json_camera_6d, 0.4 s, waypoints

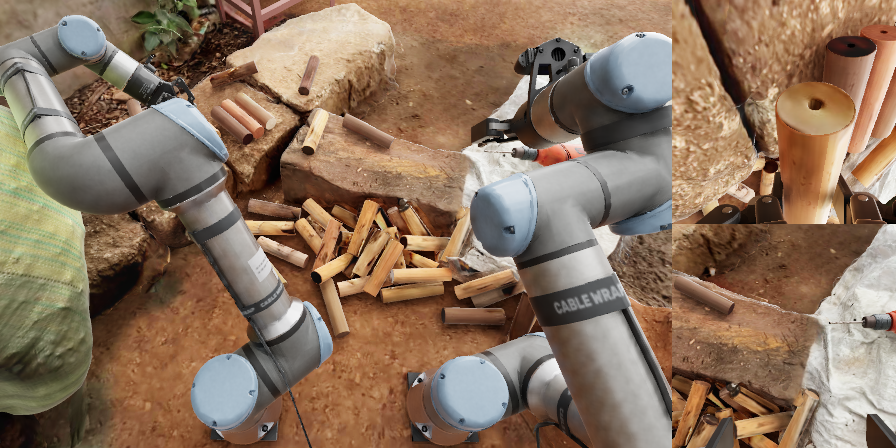R 294 -143 691, 1 1 100, 100 0 -1, 88. L -357 -262 1014, 70 46 54, 61 -78 -13, 35. Camera 964, 0 -50 -86
{"right": {"position": [0.294, -0.143, 0.691], "rotation": [0.002, -1.000, 0.010, 1.000, 0.001, -0.008], "gripper": 0.088}, "left": {"position": [-0.357, -0.262, 1.014], "rotation": [-0.364, -0.419, 0.832, 0.612, -0.781, -0.126], "gripper": 0.035}}

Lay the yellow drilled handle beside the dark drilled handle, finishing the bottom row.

{"right": {"position": [0.294, -0.143, 0.691], "rotation": [0.001, -1.000, 0.010, 1.000, 0.001, -0.008], "gripper": 0.088}, "left": {"position": [-0.336, -0.262, 1.030], "rotation": [-0.357, -0.433, 0.827, 0.598, -0.786, -0.154], "gripper": 0.000}}
